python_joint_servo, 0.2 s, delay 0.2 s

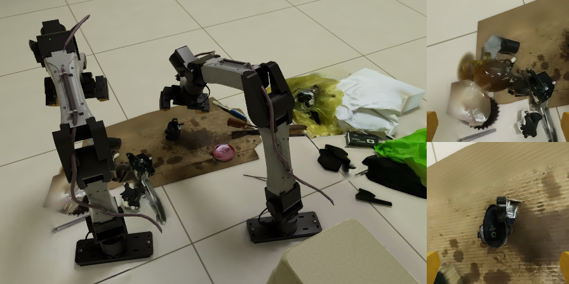R joints 31 107 88 -42 0 31, 397 11 142, 41 26 -88, 5 -96 -26, 93. L joints 13 77 97 -84 6 11, 273 277 305, 44 0 -90, 2 -100 1, 94. Camera -617 58 968, 71 -10 -69, -15 -99 0
right.servo_j([0.536, 1.866, 1.527, -0.731, -0.009, 0.541])
right.gripper.move(0.093)
left.servo_j([0.235, 1.352, 1.696, -1.474, 0.111, 0.196])
left.gripper.move(0.094)

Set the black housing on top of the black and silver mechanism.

right.servo_j([0.536, 1.862, 1.528, -0.731, -0.009, 0.541])
right.gripper.move(0.094)
